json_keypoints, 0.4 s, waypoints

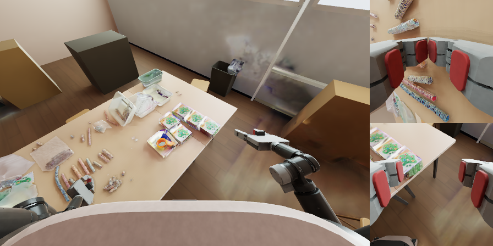R 536 -398 326, 74 1 -67, 1 -100 -1, 105. L 319 702 10, 56 44 -71, -57 -43 -71, 12. Base. Camera 80 -1 1007, 61 0 -79, 0 -100 0
{"right": {"points": [446.7, -399.4, 406.7, 535.2, -335.1, 327.0, 536.0, -460.4, 325.3]}, "left": {"points": [252.8, 649.3, 95.2, 310.3, 694.6, -1.3, 328.7, 708.4, 21.6]}, "base": [0.0, 0.0, 0.000]}

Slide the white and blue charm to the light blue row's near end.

{"right": {"points": [446.7, -399.5, 406.6, 535.1, -335.3, 326.9, 536.2, -460.3, 325.3]}, "left": {"points": [259.7, 645.8, 95.0, 315.8, 692.8, -1.5, 333.7, 706.9, 21.2]}, "base": [0.0, 0.0, -0.001]}
